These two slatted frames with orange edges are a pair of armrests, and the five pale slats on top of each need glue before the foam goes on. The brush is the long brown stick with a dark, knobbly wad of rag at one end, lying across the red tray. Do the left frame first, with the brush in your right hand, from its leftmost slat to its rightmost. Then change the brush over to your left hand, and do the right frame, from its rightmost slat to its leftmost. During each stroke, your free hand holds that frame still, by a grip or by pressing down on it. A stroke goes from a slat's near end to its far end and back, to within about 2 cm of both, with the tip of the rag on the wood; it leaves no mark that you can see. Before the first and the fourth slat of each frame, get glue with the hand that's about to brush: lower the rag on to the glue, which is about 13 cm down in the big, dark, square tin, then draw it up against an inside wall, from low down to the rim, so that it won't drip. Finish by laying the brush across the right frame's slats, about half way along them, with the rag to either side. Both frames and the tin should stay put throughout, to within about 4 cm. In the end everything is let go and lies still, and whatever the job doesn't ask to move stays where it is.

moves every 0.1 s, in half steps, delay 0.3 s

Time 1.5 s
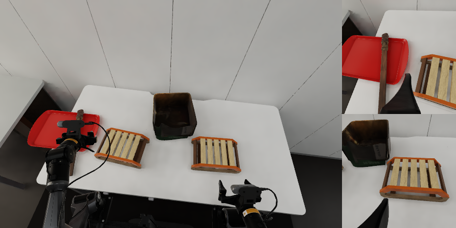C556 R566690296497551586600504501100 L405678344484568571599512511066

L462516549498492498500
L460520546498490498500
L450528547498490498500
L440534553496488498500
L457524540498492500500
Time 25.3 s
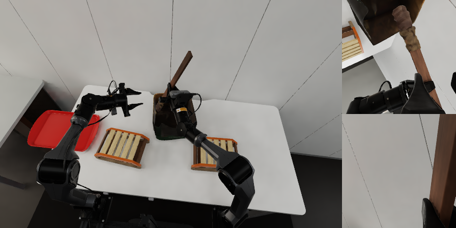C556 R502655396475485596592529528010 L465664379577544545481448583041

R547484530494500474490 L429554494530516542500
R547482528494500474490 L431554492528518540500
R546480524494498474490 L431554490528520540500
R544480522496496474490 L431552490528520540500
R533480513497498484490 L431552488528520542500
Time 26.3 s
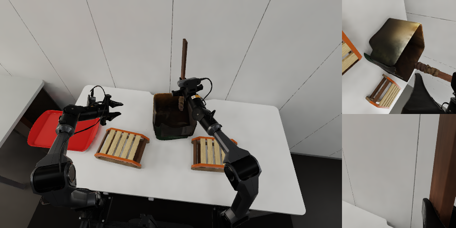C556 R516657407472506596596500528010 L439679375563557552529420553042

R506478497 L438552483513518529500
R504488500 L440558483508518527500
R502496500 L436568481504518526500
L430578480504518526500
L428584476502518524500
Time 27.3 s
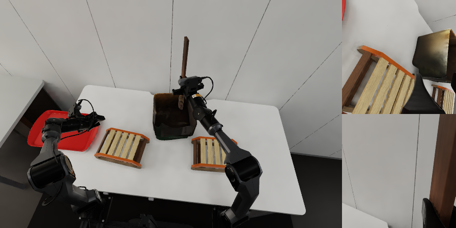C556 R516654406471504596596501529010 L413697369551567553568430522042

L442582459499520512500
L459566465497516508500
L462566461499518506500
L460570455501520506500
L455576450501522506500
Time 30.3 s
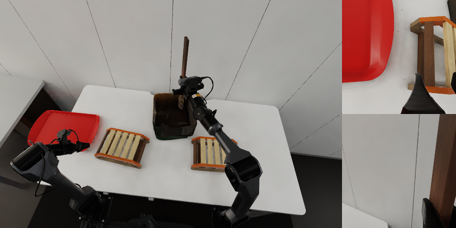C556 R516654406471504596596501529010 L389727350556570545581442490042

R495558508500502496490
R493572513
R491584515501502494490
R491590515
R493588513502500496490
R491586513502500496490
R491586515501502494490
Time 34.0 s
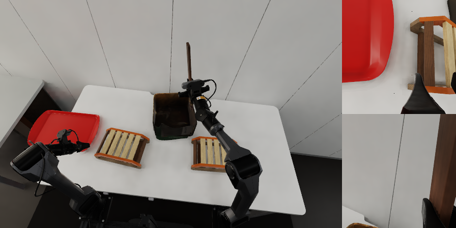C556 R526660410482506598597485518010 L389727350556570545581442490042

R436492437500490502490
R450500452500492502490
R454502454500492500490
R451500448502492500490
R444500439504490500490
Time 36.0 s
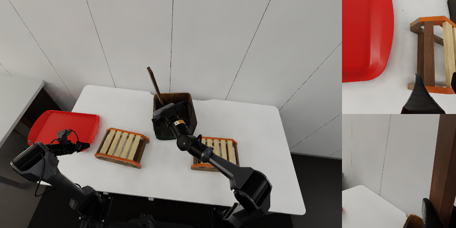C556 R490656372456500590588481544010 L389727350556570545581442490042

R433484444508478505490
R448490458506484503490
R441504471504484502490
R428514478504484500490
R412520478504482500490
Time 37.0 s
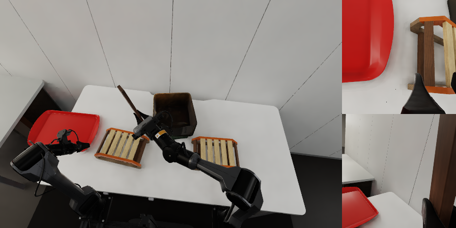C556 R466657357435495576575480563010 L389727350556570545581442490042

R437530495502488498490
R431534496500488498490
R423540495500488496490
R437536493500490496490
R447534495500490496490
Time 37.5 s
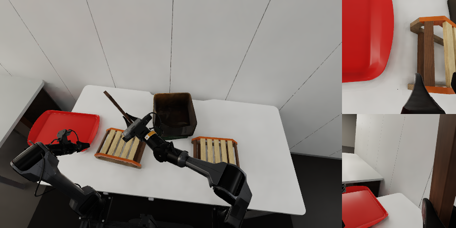C556 R453663357430496571570479568010 L389727350556570545581442490042

R456530498500492498490
R458526498500492498490
R462526497500494498490
R467522495498494498490
R471516494
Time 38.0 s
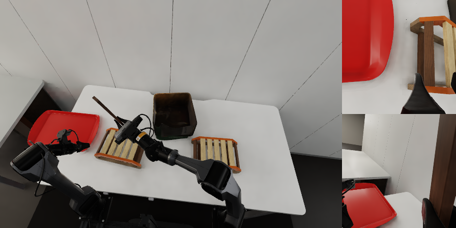C556 R443670358426498567566478572010 L389727350556570545581442490042

R473514494
R475512494500496500490
R475514494
R478514496500496500490
R482510496
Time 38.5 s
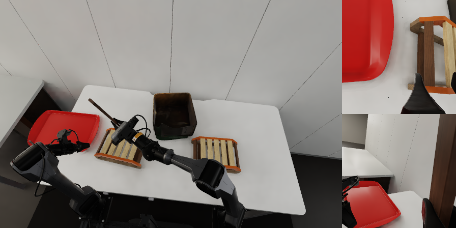C556 R438674358424500565564478574010 L389727350556570545581442490042

R485506493
R488502495
R490500495
R490500495
R490502495
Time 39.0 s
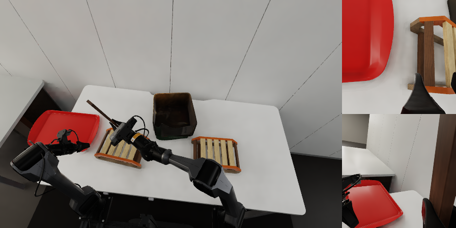C556 R436676358423500564563478575010 L389727350556570545581442490042

R492502495
R496502496
hold
hold
hold
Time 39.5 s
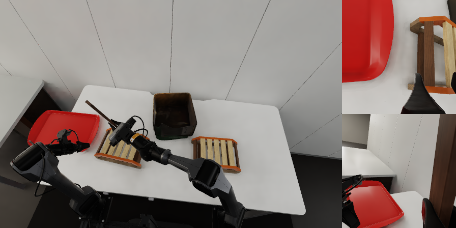C556 R435676358423500564562478575010 L389727350556570545581442490042

R476498482498494502490 L521514506497506494500
R451494462497490506490 L541530512493512489500
R444494455495488508490 L548534516491516487500
R438496451493488509490 L548536522493516489500
R440498455491490511490 L542534526493514489500
R444498459491490511490 L538532525493512491500
R453498464491492511490 L528524522495508494500
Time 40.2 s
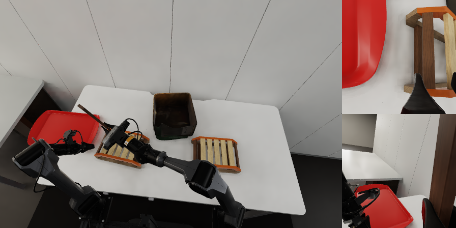C556 R427675352419498559558480579010 L395732351563568537576437488042

R462498473491494509490 L520516518
R468498479493496507490 L512510517
R475498484492496505490 L505508516
R479500488494496505490 L503510514
R483500491496498504490 L503510512502500502500
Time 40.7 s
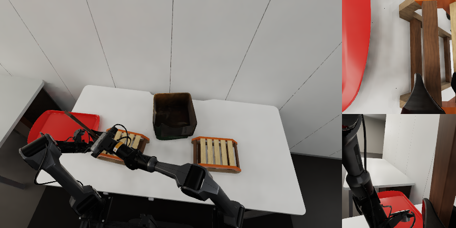C556 R417675344416495554554486583010 L402738353569566529571431485042

R487500491496498504490 L503508512
R489500493 L501508510
R494498497 L503508512
L505510514
L505510514
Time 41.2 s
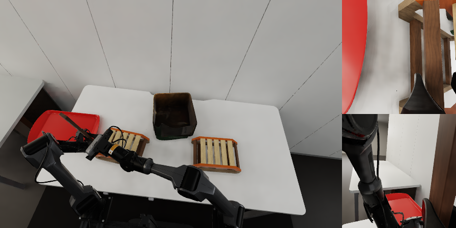C556 R411675340414494551552489585010 L404740354570565529570430485042

L501508510
L499506508
L499504506
L499504506
L499504506
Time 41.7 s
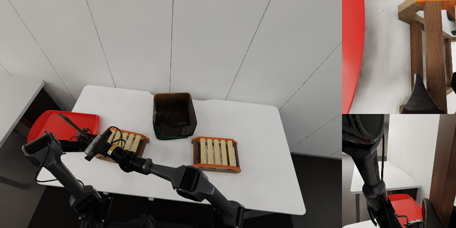C556 R411675340414493551551490585010 L405741356570565529570431485042

L498504504
hold
hold
hold
hold
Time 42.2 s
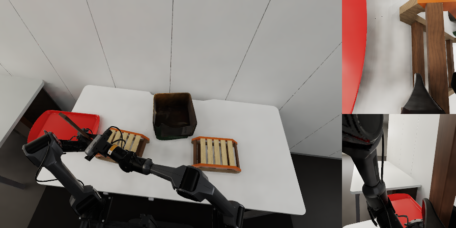C556 R411675340414494551552491585010 L405741356569566529571432485042

L500500500500500500460
L500500500500500500460
R500518498 L500500500500500500474
R498538496 L498500500500500500481
R500536498 L498500500500500500481
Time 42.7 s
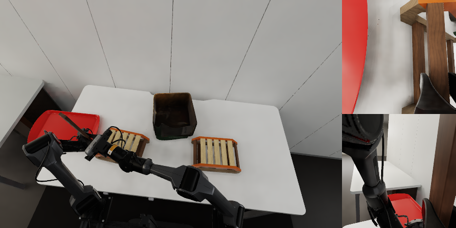C556 R411675340414494551552491585010 L405741356569566530571432485023

R500528500 L500500500500500500481
R502514518504502498490
R505510538506504495490
R509510561510506495490
R513512581511506493490
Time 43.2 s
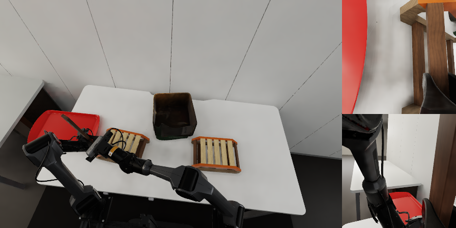C556 R411678340415494552552492585010 L405741356569566530571432484020

R514512591513508491490
R514514593513508491490
R512514589513508491490
R511514585513506489490
R510514569511506491490
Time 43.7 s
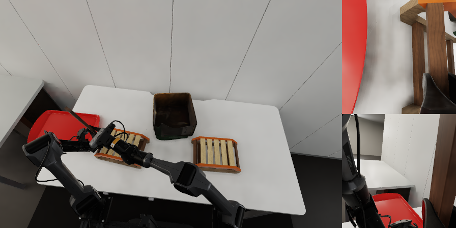C556 R412678351416492554555486583010 L405741356569566530571432484020

R509514555507504491490
R504512522
R499510492500498498490
R494508456494496501490
R492506432490494503490
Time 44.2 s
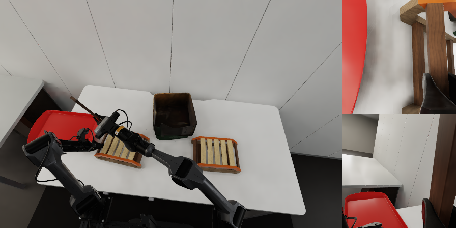C556 R415679368419492558558478578010 L405741356569566530571432484020

R488506413488492505490
R486504407485492507490
R488504409485492507490
R488504413485492507490
R491506422485494507490
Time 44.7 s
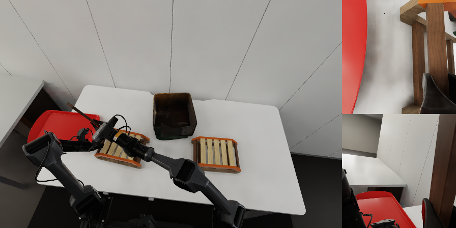C556 R414679360417493556556479580010 L405741356569566530571432484020

R494506430486494505490
R496508452488496505490
R500508472492498503490
R504486496492500499490
R505464510492502495490
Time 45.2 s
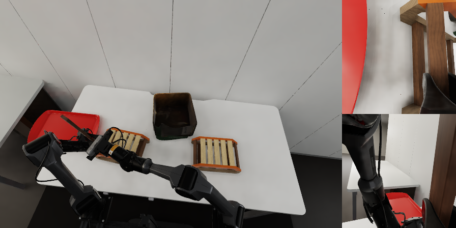C556 R411679342415493552552488584010 L405741356569566530571432484020

R529472510491502491490
R555482505493504491490
R547510504495504494490
R527540506
R511536509
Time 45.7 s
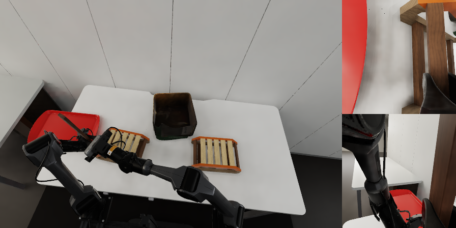C556 R411677339414498552551491585010 L405741356569566530571432484020

R507520509
R508512527506504497490
R510512545508504495490
R512512569512506495490
R513514585513506493490
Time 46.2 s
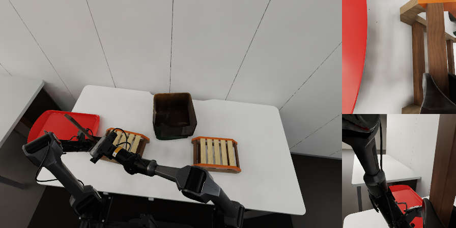C556 R416678339415501552552493585010 L405741356569566530571432484020

R514514589511506491490
R514514589511506489490
R512514589511506489490
R512516589511506489490
R510514571509506493490
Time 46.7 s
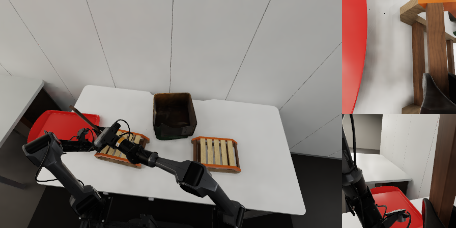C556 R418679353417499556555485582010 L405741356569566530571432484020

R509514555507504493490
R506512522
R499512490500498498490
R494508456494496501490
R492508430490494503490
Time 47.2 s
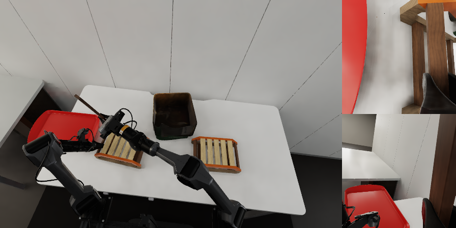C556 R421679368419498559558478578010 L405741356569566530571432484020

R488508413486492505490
R486506407485492507490
R488506409485494507490
R491506416485494507490
R495508442488496505490
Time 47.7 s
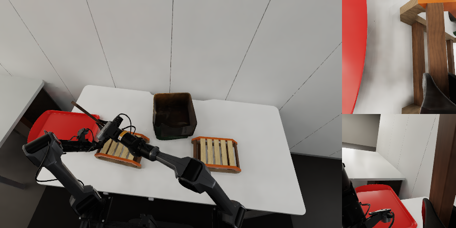C556 R419679358417499556555480581010 L405741356569566530571432484020

R496508452488498503490
R498508458488498503490
R499510462490498503490
R499510470492498503490
R500510480494500503490
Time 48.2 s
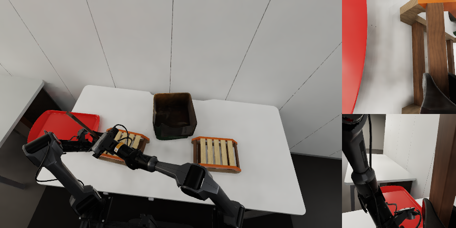C556 R417679343416500554553488584010 L405741356569566530571432484020

R503500492
R504494498
R504490500
R504484500
R502480500
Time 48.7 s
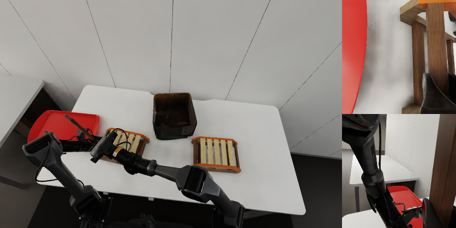C556 R416679339415500553553491584010 L405741356569566530571432484020

R502474502
R504470504
R504476504
R504482502
R504486504
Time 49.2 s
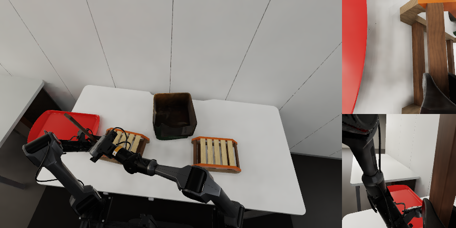C556 R416677339415501553553492585010 L405741356569566530571432484020

R504490504
R504488504
R504490504
R504490504
R504492504
R502496502
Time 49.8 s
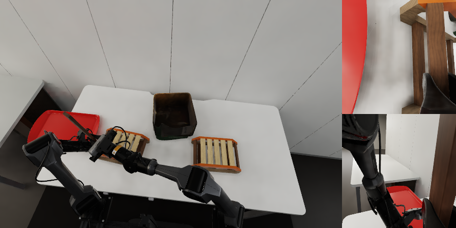C556 R416676339415501553553492585010 L405741356569566530571432484020

hold
hold
hold
R530506493502500498490
R557510485504502496490
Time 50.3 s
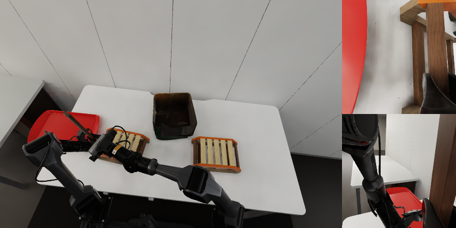C556 R417674339415500553553492585010 L405741356569566530571432484020

R563510482
R539524489
R515540493
R504536498
R500526500
R502520520506500497490
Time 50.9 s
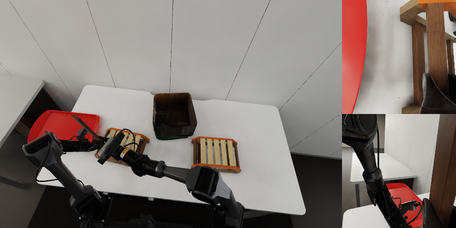C556 R425676336416502554553491584010 L405741356569566530571432484020

R503518538508502495490
R505518562510504495490
R507514576511504493490
R507518584511504491490
R507520586509504491490
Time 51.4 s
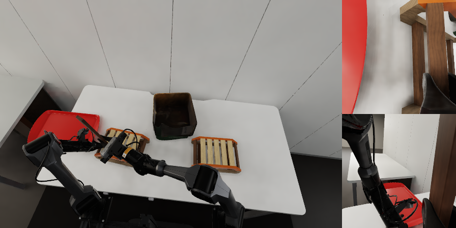C556 R427678340416500555554488583010 L405741356569566530571432484020

R503520554505502493490
R503520552505502493490
R501520560507502491490
R501518556507500491490
R502520550505500493490
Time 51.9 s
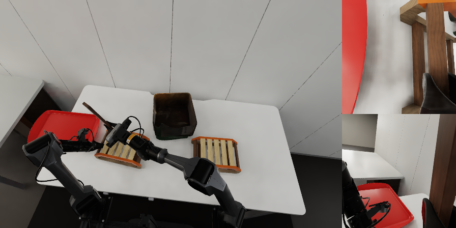C556 R430679357419499559558481579010 L405741356569566530571432484020

R499518516
R493516487498498498490
R485514447494494501490
R483512421492494503490
R482510405488492505490
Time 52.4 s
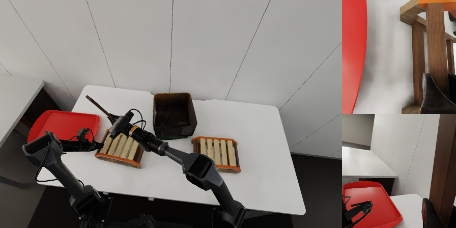C556 R431679367420499560558477578010 L405741356569566530571432484020

R481508401488494505490
R488510431490496505490
R488510433490496505490
R490510429490496505490
R491512443492496503490
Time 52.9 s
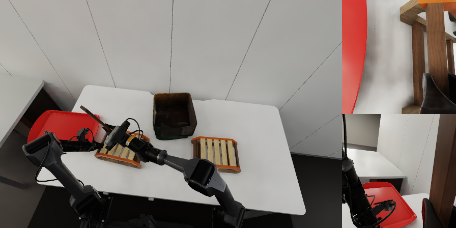C556 R429679354418500557556481581010 L405741356569566530571432484020

R489512443492496503490
R491512443492496503490
R494512452492498503490
R495512464494498501490
R499490486
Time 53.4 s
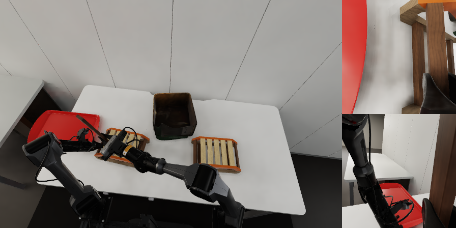C556 R426679341416500555554487583010 L405741356569566530571432484020

R502468500
R534446523500506502490
R568428544503512506490
R581434553503516506490
R577452553500516504490
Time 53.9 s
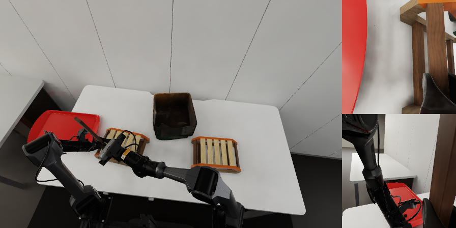C556 R426676336416501554554490584010 L405741356569566530571432484020

R568468544500512502490
R545488528500508500490
R544488526500508500490
R551484532500510500490
R561478537500512502490
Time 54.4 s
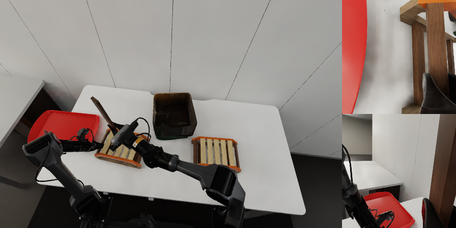C556 R440662346422495562562491578010 L405741356569566530571432484020

R547484530500510500490
R549488532498510500490
R553492537498512500490
R562490543498514500490
R549494534498510500490
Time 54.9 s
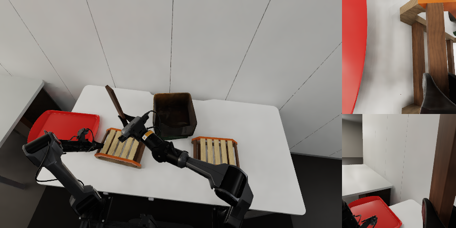C556 R452655353427492568568493573010 L405741356569566530571432484020

R549498536496510500490
R554502541496512500490
R562502549496514498490
R547504538496512498490
R546510538494512499490
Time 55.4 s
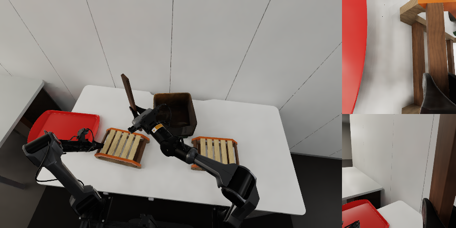C556 R462651361433491574574494567010 L405741356569566530571432484020

R550518544494514499490
R559522553492516497490
R546520542494512497490
R546518542494512497490
R552516548494514497490
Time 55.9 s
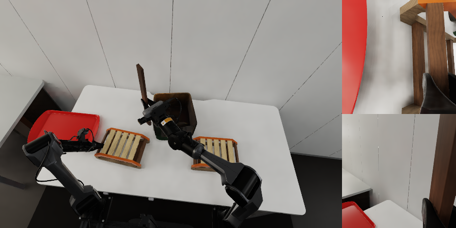C556 R475650371441492581581496559010 L405741356569566530571432484020

R559512553494516499490
R546508544496512498490
R546506544496512500490
R549506550494512499490
R555508557494514499490
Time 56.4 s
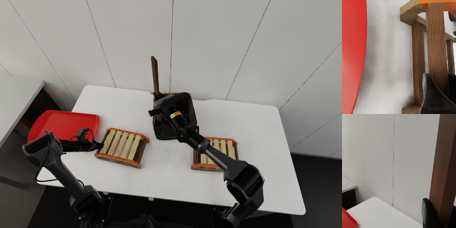C556 R486652380449496586586497551010 L405741356569566530571432484020

R542514546494512499490
R542518546494512499490
R547522554492512499490
R551520558492512497490
R542520548494510497490
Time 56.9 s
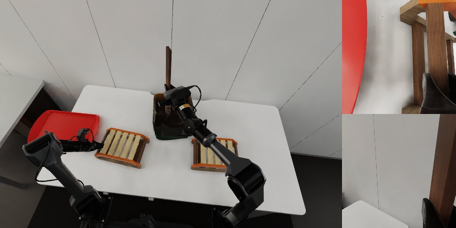C556 R498649389458497591591499542010 L405741356569566530571432484020

R534520539494508499490
R529522536494506499490
R525522534494506499490
R523522530494504499490
R516522527494504499490
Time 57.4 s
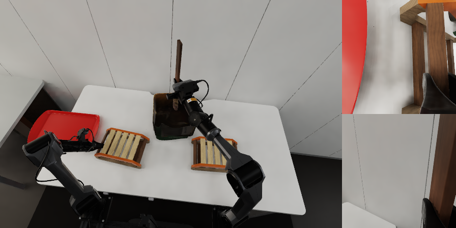C556 R509650399466499594594499534010 L405741356569566530571432484020

R512522521494504499490
R510520519
R510520517
R510520519
R508520517496502498490
